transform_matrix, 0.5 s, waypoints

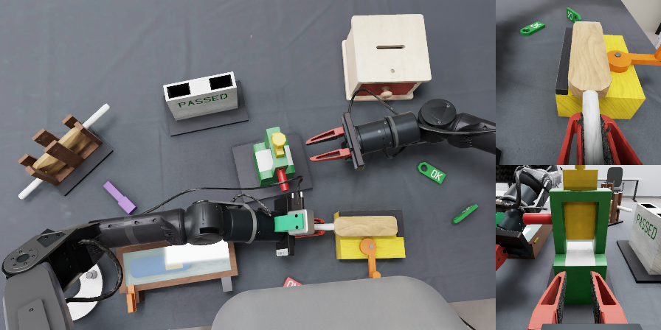R 405 -91 112, -9 98 -17, 100 9 0, 27. L 259 -78 72, -10 -90 -42, -99 10 3, 12. Camera 211 64 921, 22 -3 -98, -12 -99 0
right matrix: -0.012 0.996 -0.091 0.405 0.169 0.092 0.981 -0.091 0.986 -0.003 -0.169 0.112; gripper: 0.027
left matrix: -0.011 -0.994 -0.105 0.259 -0.418 0.100 -0.903 -0.078 0.908 0.034 -0.417 0.072; gripper: 0.012

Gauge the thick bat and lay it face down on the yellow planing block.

left matrix: -0.006 -0.994 -0.107 0.258 -0.418 0.099 -0.903 -0.078 0.908 0.040 -0.416 0.055; gripper: 0.000
